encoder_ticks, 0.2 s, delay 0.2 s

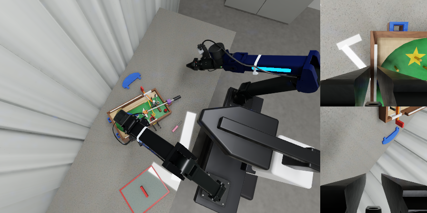R joints -11 63 30 -5 -6 45, 327 -284 218, 77 1 -64, 51 59 62, 28. L joints -14 137 109 -55 -11 111, 479 170 103, 14 17 -98, 83 -56 2, 10. Camera 303 190 962, 11 -26 -96, -92 -39 0
1928,2764,2391,1993,1974,2565,28,1886,3610,3287,1425,1918,3309,10

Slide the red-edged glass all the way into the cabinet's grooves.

1928,2764,2391,1993,1974,2565,28,1878,3564,3199,1435,1921,3223,0
